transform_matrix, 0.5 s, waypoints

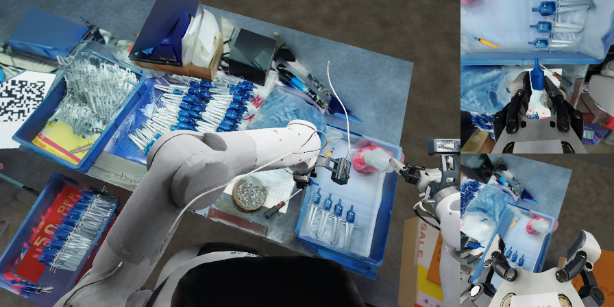R 459 -396 260, 81 14 -57, 17 -99 0, 126. L 391 -149 125, -5 -32 -95, -99 12 1, 24. Camera 121 35 1001, 34 6 -94, 18 -98 0
right matrix: 0.566 0.170 0.807 0.459 0.099 -0.985 0.139 -0.396 0.818 0.001 -0.575 0.260; gripper: 0.126
left matrix: -0.107 -0.993 -0.049 0.391 -0.940 0.117 -0.321 -0.149 0.324 0.011 -0.946 0.125; gripper: 0.024

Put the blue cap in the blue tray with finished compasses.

right matrix: 0.568 0.167 0.806 0.459 0.095 -0.986 0.138 -0.423 0.818 -0.001 -0.576 0.264
left matrix: 0.208 -0.972 0.112 0.403 -0.883 -0.236 -0.405 -0.222 0.420 -0.015 -0.907 0.117; gripper: 0.000
